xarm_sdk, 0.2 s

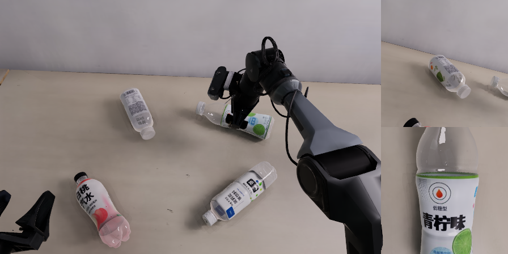R 523 -121 103, 32 9 -94, 91 -29 28, 99. L 187 280 207, 99 -12 -10, -8 -95 31, 99. Camera -2 -27 677, 62 4 -79, 7 -100 0
right.set_servo_cartesian([523.0, -121.1, 103.0, 163.6, -10.0, 75.1])
right.set_gripper_position(850)
left.set_servo_cartesian([186.6, 279.6, 207.3, 107.7, -70.8, 66.3])
left.set_gripper_position(850)

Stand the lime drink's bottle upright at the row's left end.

right.set_servo_cartesian([537.3, -121.4, 78.9, 162.9, -10.6, 74.7])
